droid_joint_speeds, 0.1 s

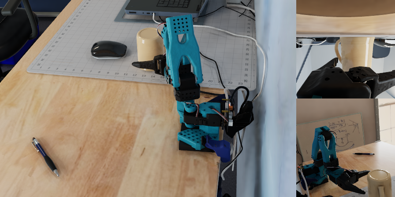R joints 71 29 64 -83 93, 91 -243 52, 32 -93 -17, 95 32 1, 99. Camera -39 597 596, 16 -76 -63, -99 -15 -7

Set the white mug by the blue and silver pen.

[0.01, 0.44, -0.69, -0.12, 0.07, 0.12]
